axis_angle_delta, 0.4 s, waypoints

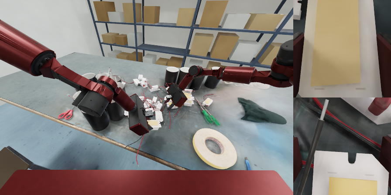R 592 -155 24, -7 39 -92, 98 19 1, 56. L 370 -12 123, 11 -45 -88, -99 -17 -4, 42. Base. Head 0 42. Camera 92 1 548, 74 0 -67, 0 -100 1

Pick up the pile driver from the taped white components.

right position: 0.4 -1.9 0.0; rotation: 0.23 0.25 -0.94 0.2; gripper: 3.8
left position: 2.3 8.8 6.2; rotation: 0.96 0.13 -0.25 14.1; gripper: 0.0
base: 0.0 0.0 0.0
head: 0.0 -0.1
